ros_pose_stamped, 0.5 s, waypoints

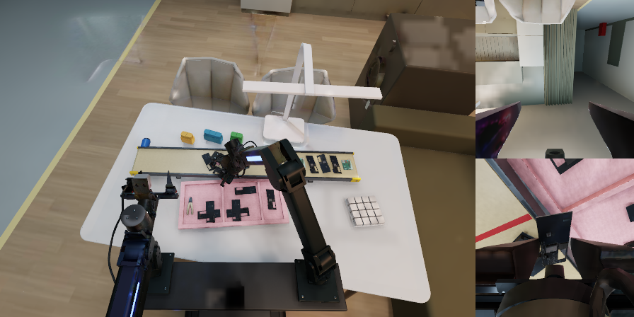R 409 53 82, 19 37 -91, -89 45 -1, 36. L 247 263 356, 100 3 -4, -3 100 -1, 84. Camera -151 -13 1073, 55 2 -84, 4 -100 0
right_pose: {position: {x: 0.4094, y: 0.0530, z: 0.0820}, orientation: {x: -0.512, y: 0.833, z: 0.108, w: 0.181}}
right_gripper: {position: 0.0357}
left_pose: {position: {x: 0.2472, y: 0.2627, z: 0.3557}, orientation: {x: -0.015, y: 0.722, z: 0.009, w: 0.691}}
left_gripper: {position: 0.0840}

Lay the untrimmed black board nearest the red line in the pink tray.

right_pose: {position: {x: 0.3628, y: 0.1234, z: 0.0320}, orientation: {x: -0.718, y: 0.662, z: 0.157, w: 0.148}}
right_gripper: {position: 0.0215}
left_pose: {position: {x: 0.2472, y: 0.2627, z: 0.3559}, orientation: {x: -0.015, y: 0.722, z: 0.009, w: 0.692}}
